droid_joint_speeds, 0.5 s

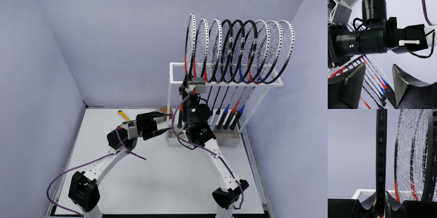R joints 35 107 132 10 28 -19, 456 -97 629, 85 3 53, 2 -100 2, 7. L joints -31 99 89 77 55 -16, 287 -24 534, -20 -81 55, -78 -21 -59, 44. Camera -124 -2 1129, 62 0 -78, 2 -100 2

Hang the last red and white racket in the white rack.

[0.00, -0.01, -0.01, 0.00, 0.00, 0.00, 1.00, 0.00, 0.00, 0.00, 0.00, 0.00, 0.00, 0.54]
